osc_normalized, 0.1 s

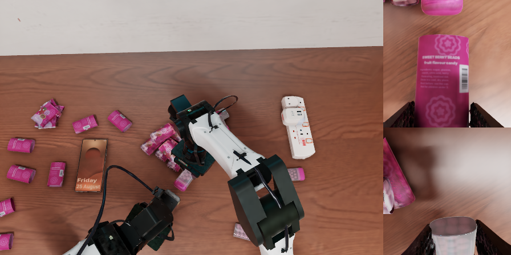R 310 -51 70, -21 12 -97, -63 -78 4, 34. L 193 34 77, 42 -27 -87, -61 -79 -4, 42. Camera 53 -43 920, 42 -2 -91, -3 -100 0

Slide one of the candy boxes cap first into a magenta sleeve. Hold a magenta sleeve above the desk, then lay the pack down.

[0.001, -0.002, 0.001, 0.000, 0.000, 0.000, 0.36, -0.001, -0.004, 0.002, 0.000, 0.000, 0.000, 0.22]
